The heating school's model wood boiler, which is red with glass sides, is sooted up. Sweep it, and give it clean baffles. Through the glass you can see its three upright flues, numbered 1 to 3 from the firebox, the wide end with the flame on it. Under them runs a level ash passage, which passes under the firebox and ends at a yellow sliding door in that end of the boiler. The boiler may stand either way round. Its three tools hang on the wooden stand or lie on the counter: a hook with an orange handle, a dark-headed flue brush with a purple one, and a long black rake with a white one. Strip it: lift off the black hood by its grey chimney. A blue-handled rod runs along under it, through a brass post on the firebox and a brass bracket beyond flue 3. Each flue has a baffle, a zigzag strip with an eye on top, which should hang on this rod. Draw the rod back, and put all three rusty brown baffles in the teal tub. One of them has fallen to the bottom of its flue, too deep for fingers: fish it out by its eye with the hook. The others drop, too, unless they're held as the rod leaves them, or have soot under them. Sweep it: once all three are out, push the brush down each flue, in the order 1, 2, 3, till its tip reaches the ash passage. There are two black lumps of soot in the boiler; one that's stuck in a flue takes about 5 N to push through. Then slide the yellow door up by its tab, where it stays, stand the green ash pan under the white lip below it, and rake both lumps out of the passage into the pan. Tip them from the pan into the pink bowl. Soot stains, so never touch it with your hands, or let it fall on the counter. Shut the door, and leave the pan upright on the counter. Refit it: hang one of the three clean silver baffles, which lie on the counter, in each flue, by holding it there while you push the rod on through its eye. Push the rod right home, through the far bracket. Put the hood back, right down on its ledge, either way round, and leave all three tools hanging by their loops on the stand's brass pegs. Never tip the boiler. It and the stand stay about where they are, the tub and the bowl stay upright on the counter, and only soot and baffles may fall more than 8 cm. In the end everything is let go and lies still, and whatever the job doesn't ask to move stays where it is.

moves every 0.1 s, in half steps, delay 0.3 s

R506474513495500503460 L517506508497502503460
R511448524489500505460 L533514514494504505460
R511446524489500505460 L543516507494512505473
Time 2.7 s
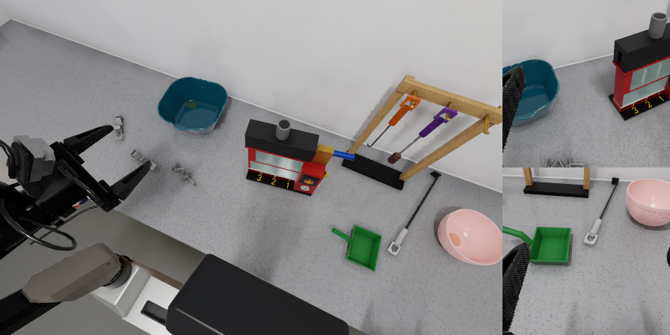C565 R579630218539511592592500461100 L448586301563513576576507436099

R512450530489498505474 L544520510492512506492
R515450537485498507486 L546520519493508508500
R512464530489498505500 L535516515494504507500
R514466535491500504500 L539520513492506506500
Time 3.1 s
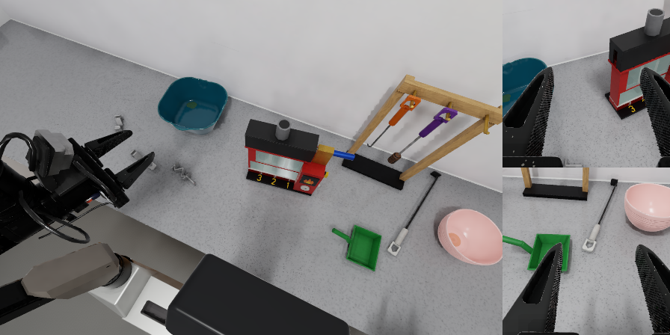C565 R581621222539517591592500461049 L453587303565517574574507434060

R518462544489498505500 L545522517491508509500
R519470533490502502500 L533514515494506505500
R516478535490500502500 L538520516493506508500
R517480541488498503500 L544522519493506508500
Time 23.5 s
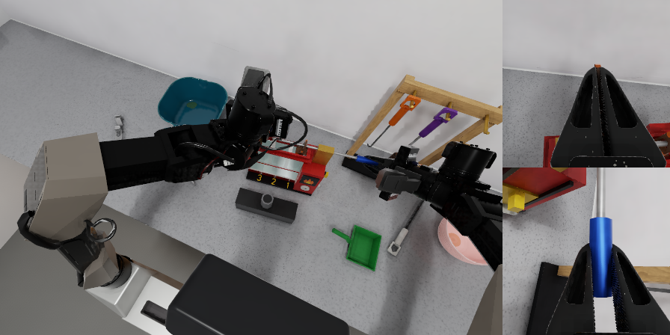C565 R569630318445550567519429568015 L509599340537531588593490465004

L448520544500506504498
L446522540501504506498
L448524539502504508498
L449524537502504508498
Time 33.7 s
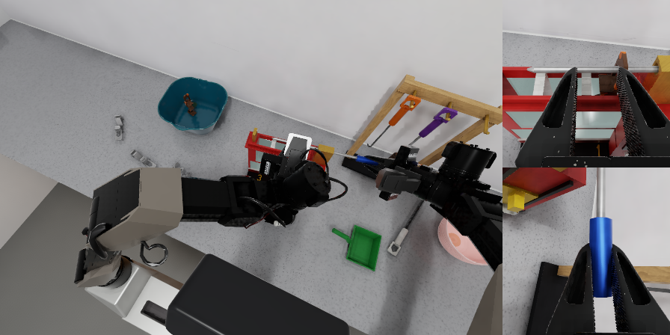C565 R569630318445550567519429568015 L526620321526534590596500472028

L513502490
L507504492
L503500497
L503498497
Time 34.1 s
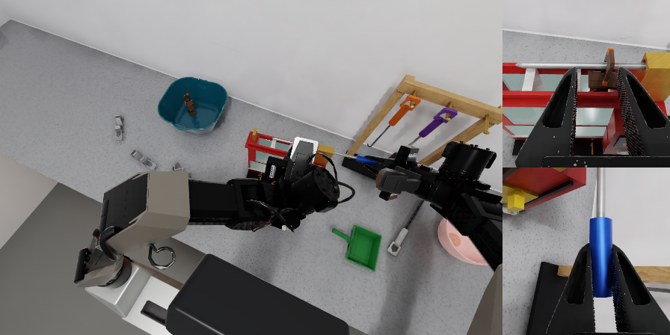C565 R569630318445550567519429568015 L528620319525534591596500474028

hold
hold
hold
hold
hold
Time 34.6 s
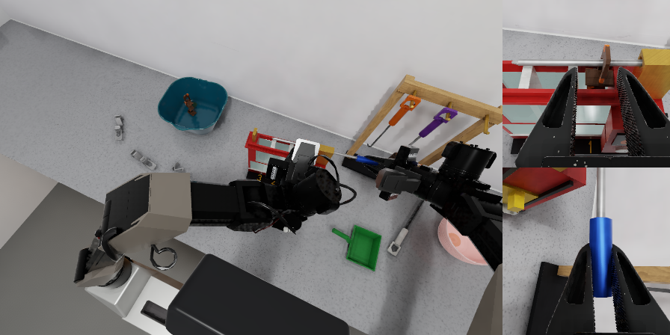C565 R569630318445550567519429568015 L528621318525534591596500473028

hold
L508514512
L514524520
L511524519
L505520526
L504514529
L503510530
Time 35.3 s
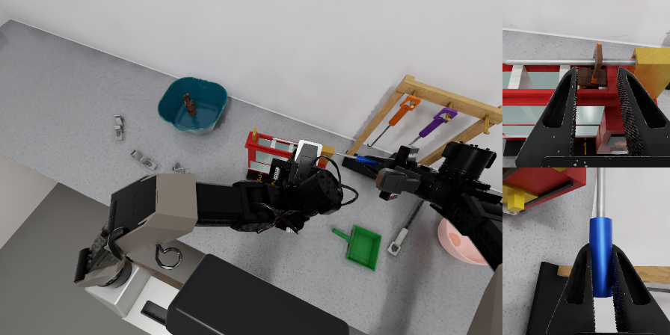C565 R569630318445550567519429568015 L530623319526534590596500473028

L501510522
L501508517
L502506519
L501506522
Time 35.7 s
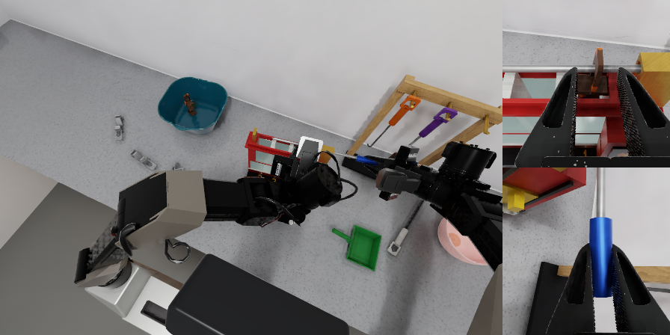C565 R569630318445550567519429568015 L532625323526534590596500473028

L499506522
L501506522
L501504517
L499502512500500500472
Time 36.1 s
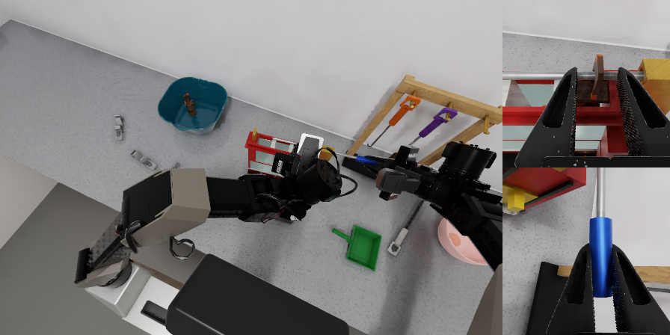C565 R569630318445550567519429568015 L532626325526534590596500473028

L497502508501500502472
L496500506501500502486
L496502506
L496502506
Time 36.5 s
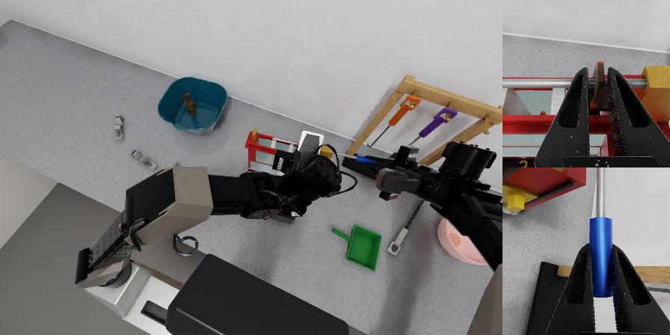C565 R569630318445550567519429568015 L533626326526534590596500473009

L496502506
L496502506
L496502506
L497502503
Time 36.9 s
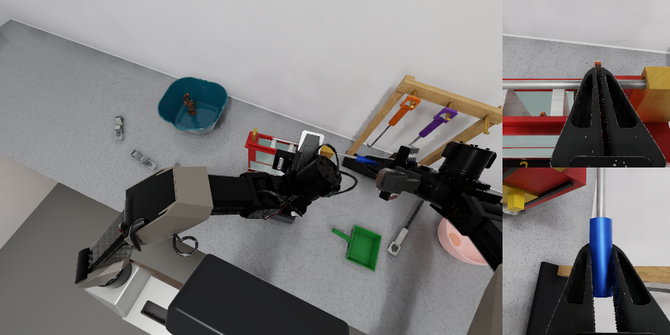C565 R569630318445550567519429568015 L533626327526534590596500472004

L497502503
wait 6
R521500493
R541500488
R556502483
R561504483
R562504482 L501504497
R563506484 L502504495
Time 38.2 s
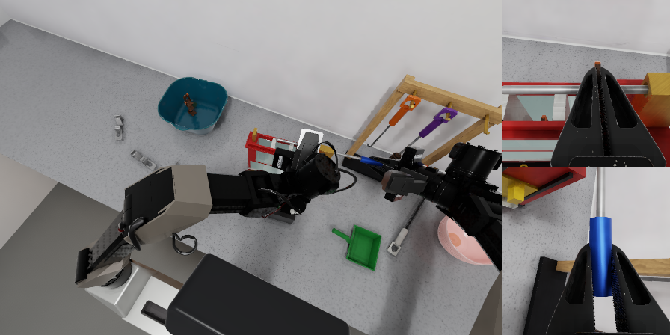C565 R573629317445549567518429567015 L533626328526534591596499473003

R543506489 L502504495
R538506491 L503502497
R542504490
R545506488
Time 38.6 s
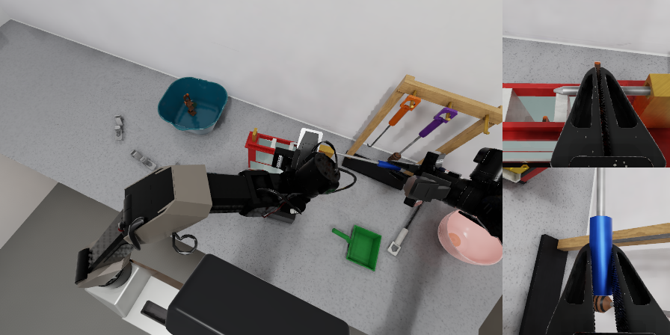C565 R582629314444549567519429568015 L533626328526534591596500473004

R532504492
R526504495
R526504495
R524504495
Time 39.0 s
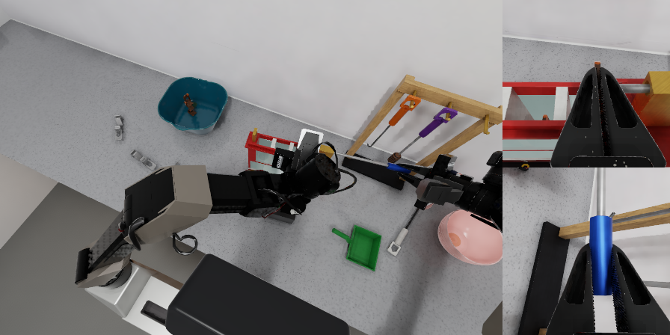C565 R588630312444549567519429568015 L533626327526534591596500473004

R520502495 L503492497
R518502496 L503488497
R518500496 L502490495
R514500496 L503492497
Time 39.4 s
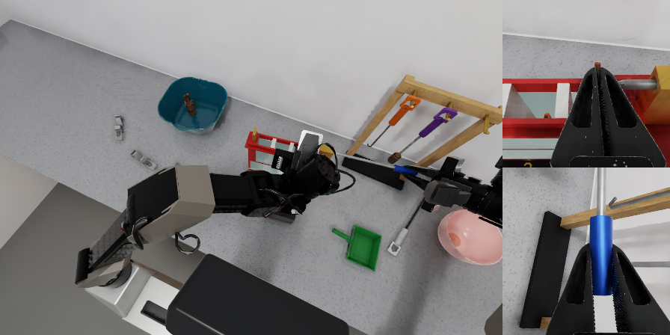C565 R592630311445550567519429568015 L532628328525535591596502473004

R510500498 L501494497
R504500500
hold
hold
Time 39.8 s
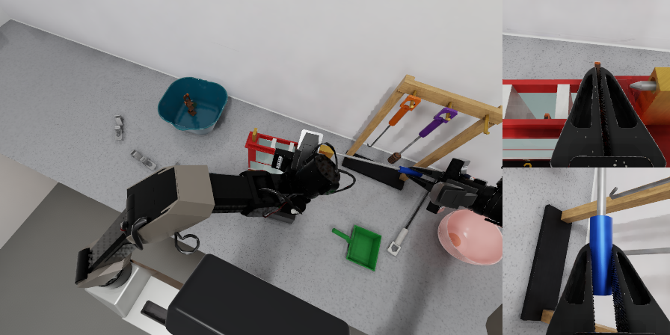C565 R594630311445550567519430568015 L532628328525534591596502473004

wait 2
R502504499 L500470500
R502508499 L500440500
R502508499 L502434499
R501508497498502501520 L502428499501500493498
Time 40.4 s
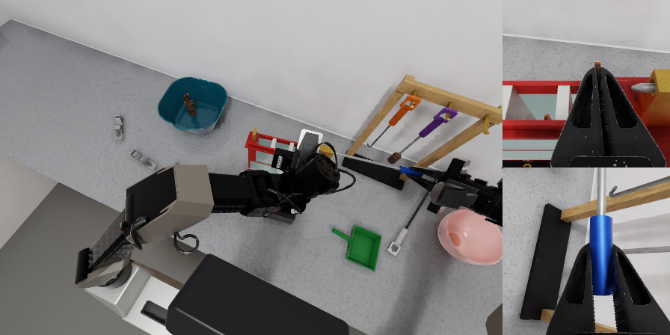C565 R595630311445550567519429568015 L532627328525535591596502473004

R501506497497502499520 L502428499
R499500498498500501514 L503420501
R496494500 L503448501
R496494500 L492464510504500500498
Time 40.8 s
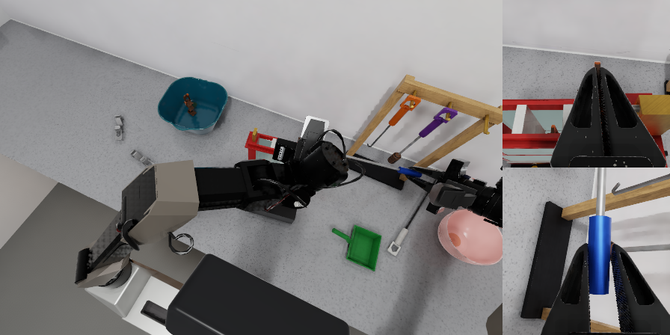C565 R595632311446551567519430568025 L532615328525535590596502472004

R496498500 L481472520505504506498
R510486484 L465482534508506507498
R523474468 L448488546511504504498
R532464463500506504500 L437500551509504505498
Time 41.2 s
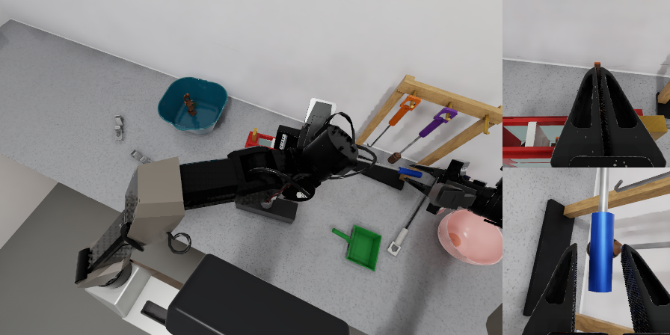C565 R595632310446551567519430569033 L532605328527533590596502471004

R525454464502512510500 L437500551507504506498
R503456479501520517500 L437498551507502506498
R488464492500526524500 L439500550507504506498
R476472500501524526500 L440504547507504506498
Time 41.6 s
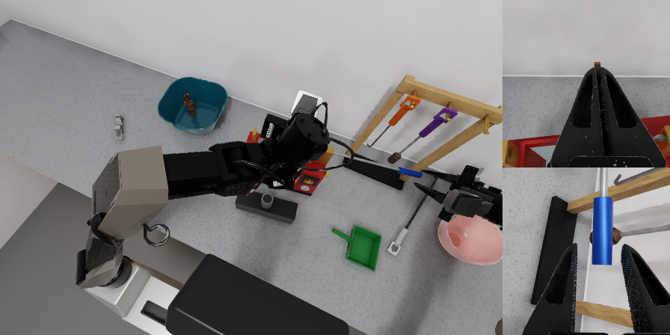C565 R599628305446550568523431569033 L526606335531530590593509465004

R473478504503524525500 L438506548505502506498
R476484509502526523500 L440508547504502505498
R476486511504526522500 L441508549504502505498
R475486514505526524500 L441510549503500505498
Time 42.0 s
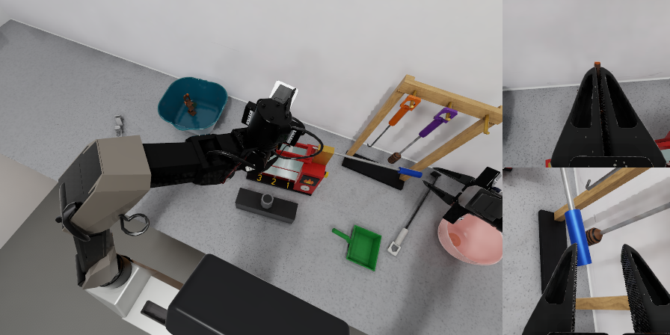C565 R598621304452540578548438562033 L516607342535527590590515460004

R475488514505526524500 L440512547501500506498
R476490515504524522500 L442514546
R477490517504526522500 L440516547500500504498
R475488518505526524500 L441518545
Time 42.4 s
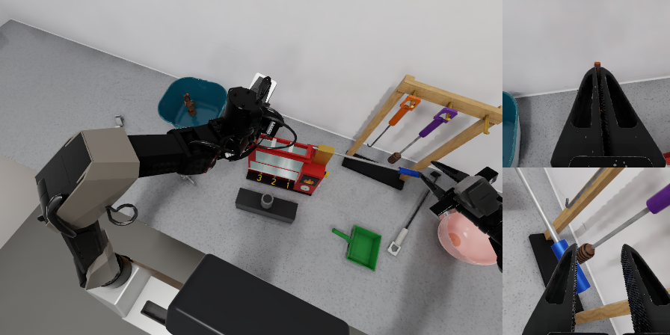C565 R595617307462530588570448548033 L508609350538527588588519456004

R473488519507524525500 L439518545500498504498
R474488521505524524500 L441518545500500504498
R474490521505524524500 L441520545500500504498
R473486523505524526500 L439522545
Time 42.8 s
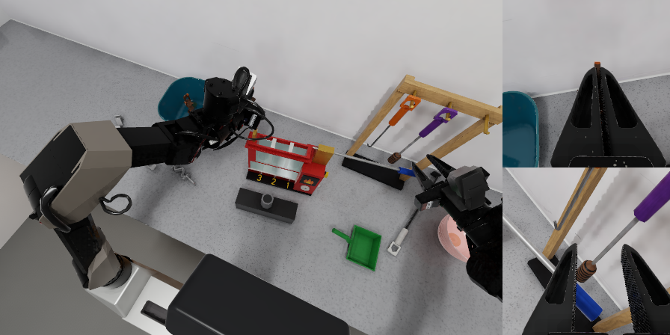C565 R592615311476522595587461531033 L499613357540528587586521454004

R472486526504526527500 L441524545499498503498
R469484529503524525500 L443528544499500503498
R467482533503524525500 L443530544
R467480537503524525500 L442536542498500501498
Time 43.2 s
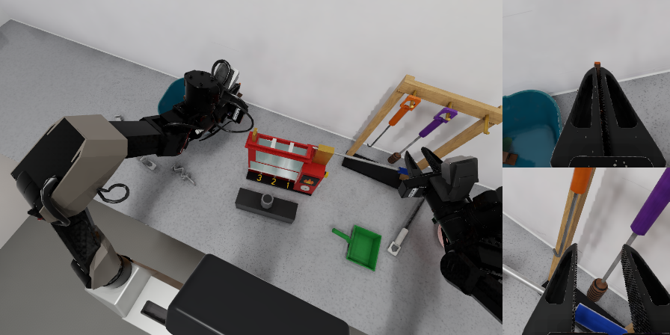C565 R589613315493516598597478511033 L490616364542529586584523451004

R464480541503524525500 L444540541
R474488525500512515500 L442542542498500501498
R483494510 L446544540
L446546540496500500498
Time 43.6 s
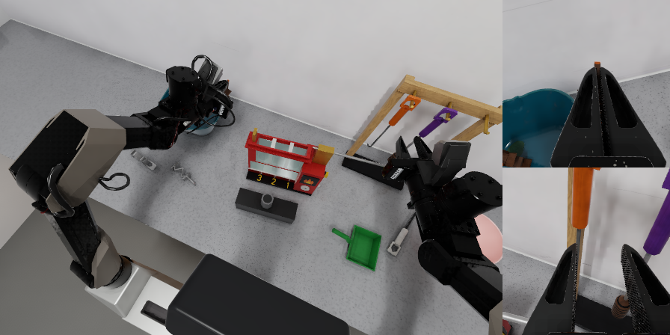C565 R585609322510514598599497491033 L481620371545528585583522448004

L450548539495502498498
L450552539494502496498
L450556536491502495498
L450560536489502496498
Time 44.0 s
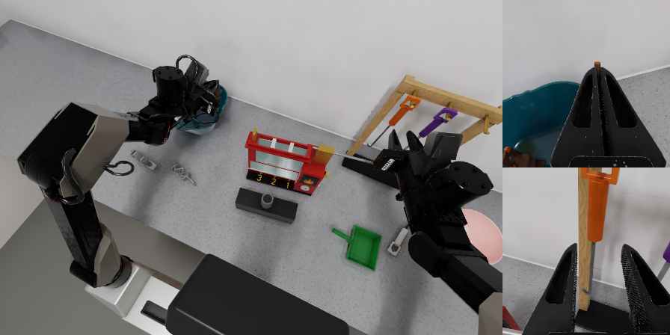C565 R582608324512515598599501488033 L474627377549528583581521445004

L451560533489502494498
L453560532485504491498
L458556533485504491498
L467538524491500495498
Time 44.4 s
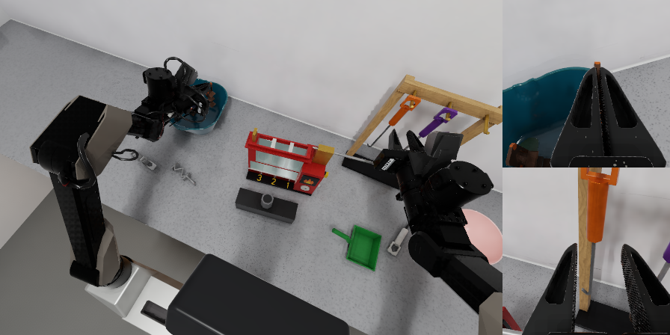C565 R582608324512515598599501488033 L467636382554530579579515440004

L473538519494500496498
L479536516493502494498
L477536517493500494498
L480528514495500498498
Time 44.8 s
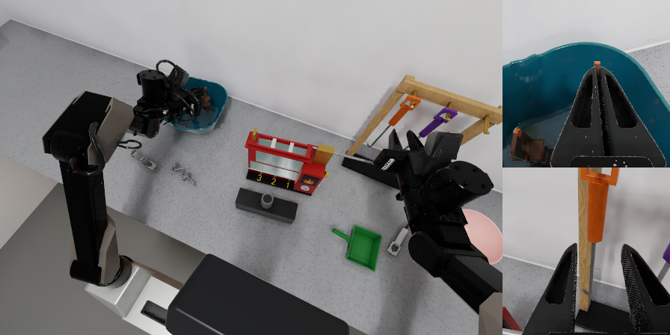C565 R582608324512515598599501488033 L462644386559533574577506436004

L486526508
L490520507
L494520505
L493522503
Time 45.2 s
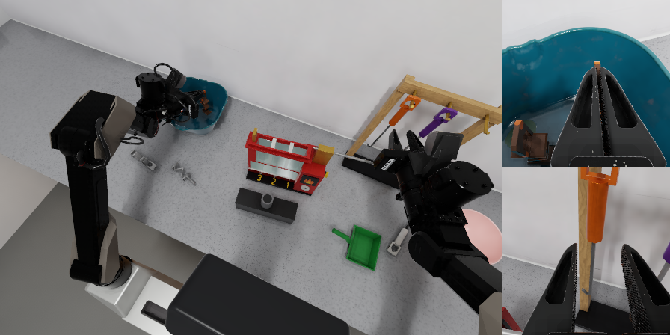C565 R582608324512515598599501488033 L459649388561534572576502435004

L493522503497498499498
L493522503
L492518502
L494514501
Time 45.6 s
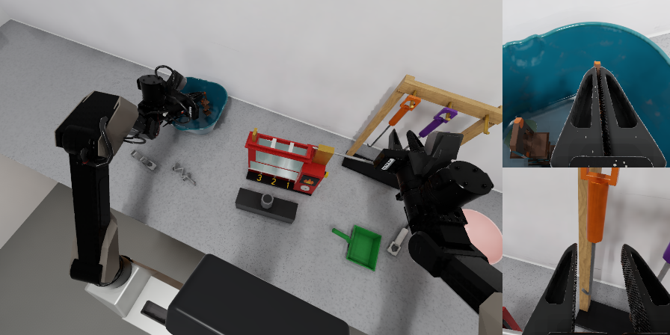C565 R582608324512515598599501488033 L459652388561533572576502435004

L494508501
L495504503498500501516
L495502503498500501516
L493502503500498500511
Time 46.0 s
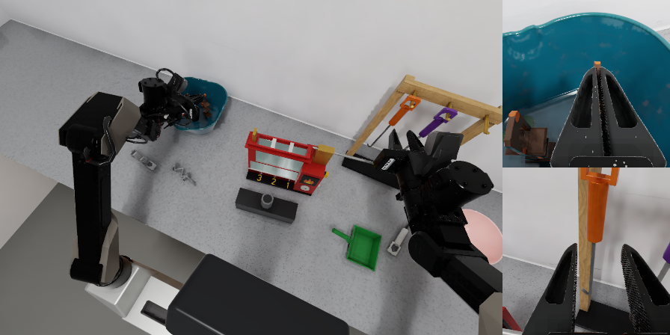C565 R582608324512515598599501488033 L459654388561534572576501435004

L494500505
L495502503
L496504502
hold
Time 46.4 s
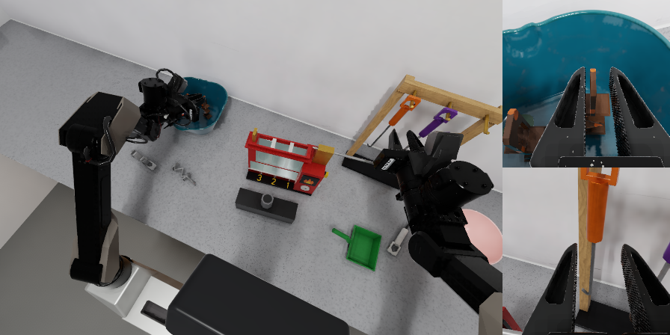C565 R582608324512515598599501488033 L459654388561534571576501435018

hold
hold
hold
hold
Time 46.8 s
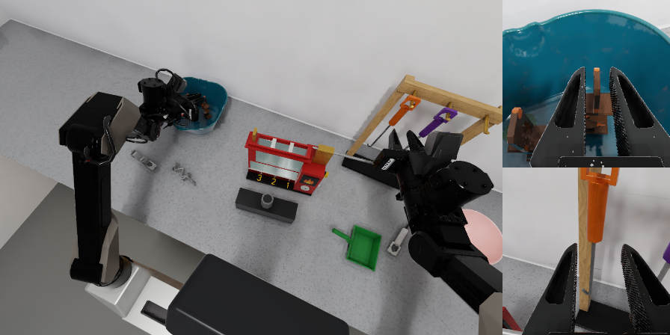C565 R582608324512515598599501488033 L458655389561534572576501435018

R503502516502500499495
R504504533502500499495
R501508526
R502510523
R503506525
R503500525
R502504514
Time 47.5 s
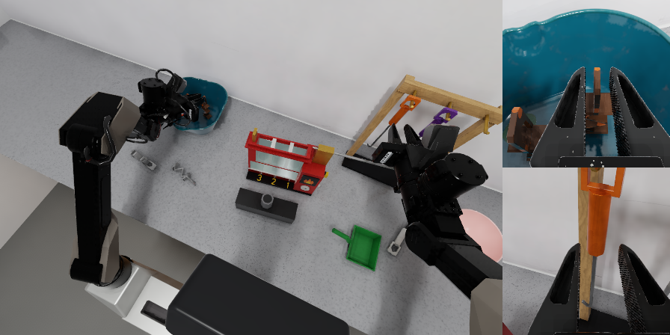C565 R582609328512514598599501488029 L458655389561534572576501435018

R501506513
R502502514
R501504517
R501504517
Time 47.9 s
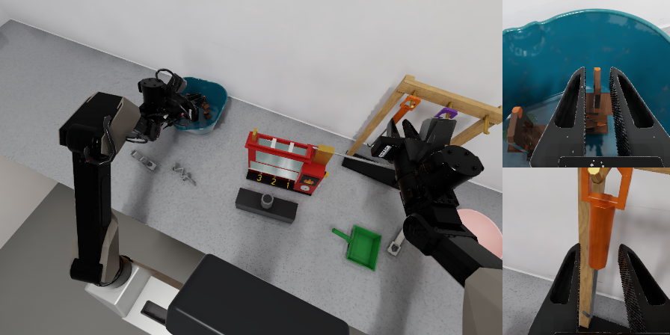C565 R582609332512514598599501488029 L458655389561534572576501435018

R502506514
R501504511
R501504506499500498471
R501502502499500498471
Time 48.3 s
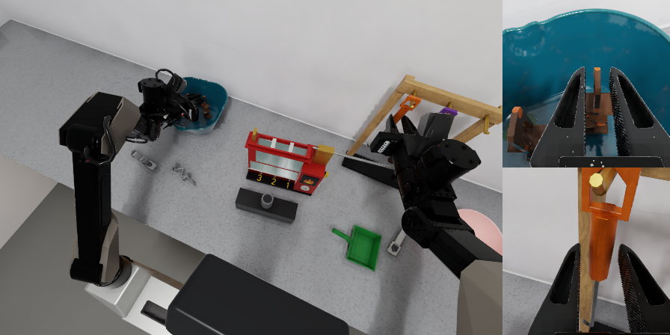C565 R583609335512514598599501488029 L458655389561534572576501435018

R500502500499500498484
R500502500499500498484
R500502500499500498484
hold
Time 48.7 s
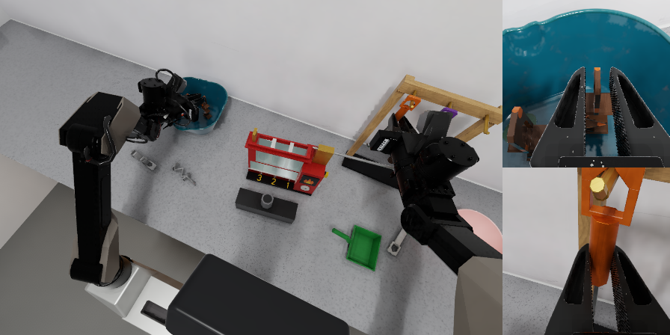C565 R583609336512514598599501488016 L458655389561534572576501435018

hold
hold
hold
R500486500
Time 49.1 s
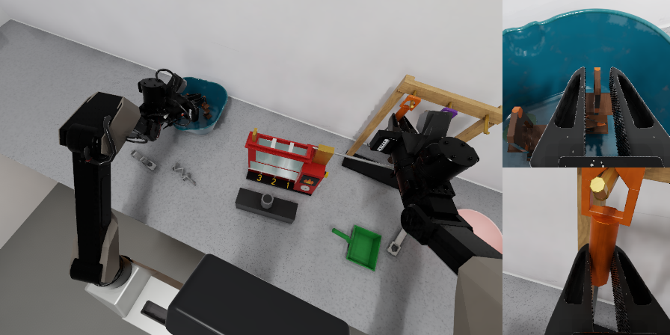C565 R583609336512514598599500488016 L458655389561534572576501435018

R500470500
R500474500
R500480500
R500486500
R500490500
R500490500
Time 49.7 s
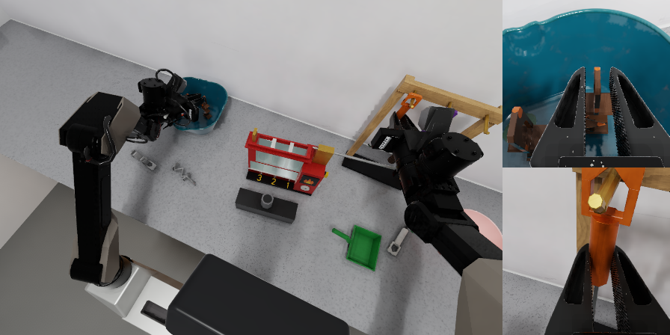C565 R583608336512516598599500488016 L458655389561534572576501435018

R500490500
R500490500
R500492500
R500494500
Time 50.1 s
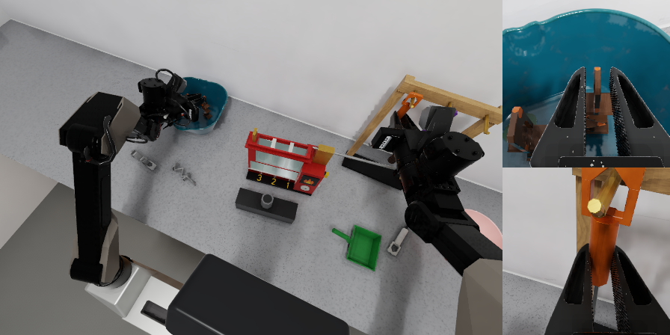C565 R583608336512516598599500488016 L458655389561534572576501435018

hold
hold
hold
R493498485 L489476485
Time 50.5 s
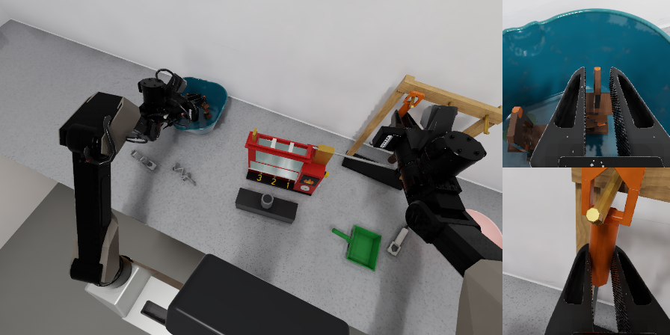C565 R583607336512515598599500488016 L458655389561534572576501435018

R485496472 L475452470
R486496474 L477448473
R485500472 L502440471505510497527
R484506465 L525440460503522497527
R481504463 L529444458503522497515
R473500464502498499490 L535440457505524496500
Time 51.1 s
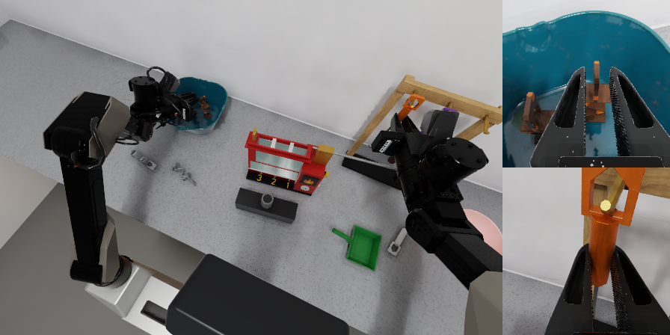C565 R581605332512514598599500488016 L455649384561534571575500434024

R463500467 L544442456504528494500
R472504478 L531460471503518497500
R467498500504494498490 L533460472505518496500
R457494517509492496490 L543456460504526494500
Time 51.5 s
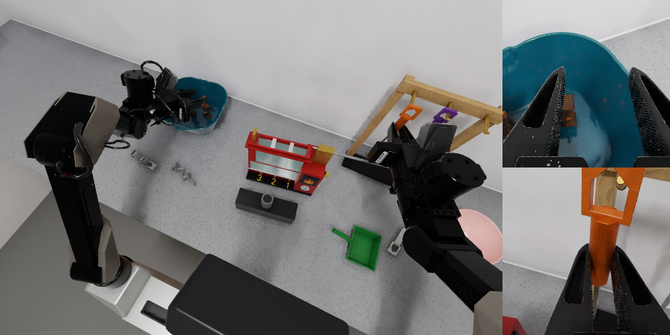C565 R577605325512513598599500488016 L460640376573533560564499423044

R445492523510490498490 L548456456503528492500
R439498526507490497490 L547456459504524494500
R443494524505492497490 L544464458504524494500
R442488522505492497490 L545466455504524494500
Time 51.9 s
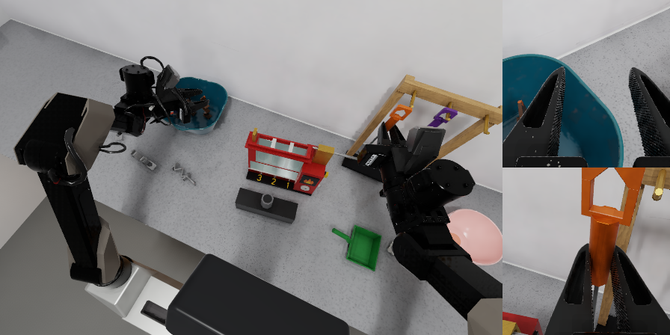C565 R569602325508508599600499492016 L467634370582529549552497415044

R441490520503494497490 L545470455502522495500
R440490519502494499490 L547472454503524497500
R439490517498492501490 L549474453505524496500
R440490514496492500490 L549476453505522496500
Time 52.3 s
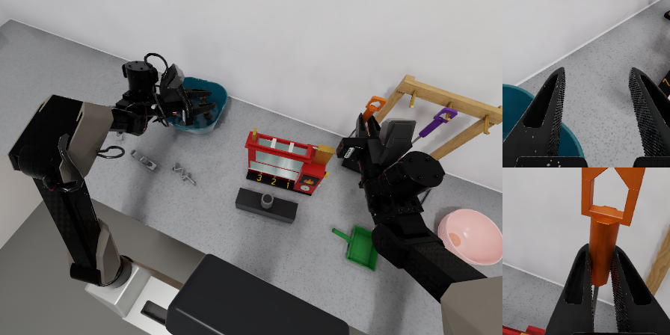C565 R558600330503503600600497497016 L474628362589526537539496408044

R440490512496492500490 L548478451503522497500
R438488509494492501490 L547480450503522497500
R437490507494492501490 L550480451505522496500
R436492505495492503490 L550482451503524497500
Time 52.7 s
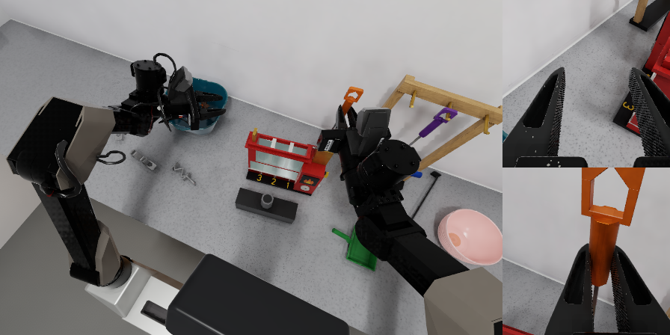C565 R546597333498504600600497502016 L482624354594523524525497403044

R437502502493494503490 L550484451503524497500
R437510498490494502490 L550484451503522497500
R460510499494496501490 L532488465503514497500
R465512496496496502490 L530488469503512497500
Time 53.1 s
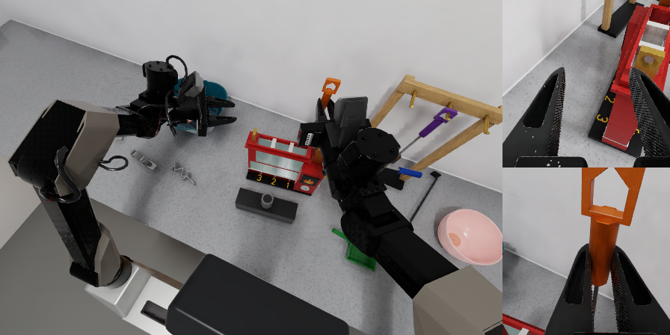C565 R535594333493507600600498507016 L490622346597521511512498401044

R467518495495498503490 L530490469501514497500
R464518494495498503490 L531492466501514497500
R474516496 L520494477501510497500
R491512500 L517494479501508497500
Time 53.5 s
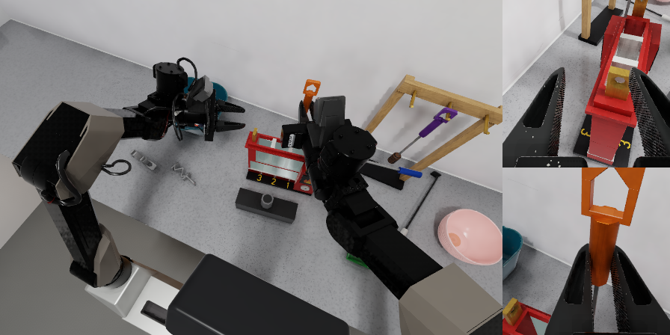C565 R526595333490510599600499510016 L496620340598520503503499400044

R499510503 L518494481502508499500
R501508502 L519494480502508499500
R501508502 L518494481501508497500
R501506502 L516496482501508497500
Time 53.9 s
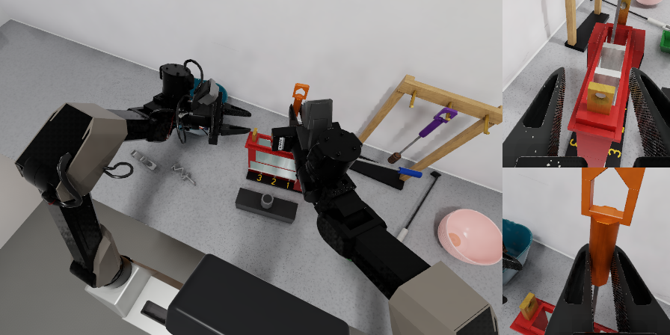C565 R522597332489512599599500511016 L499619336598518497497500400044

R501506502 L514496483501508497500
L514496483501508497500
L512496488
L507496492
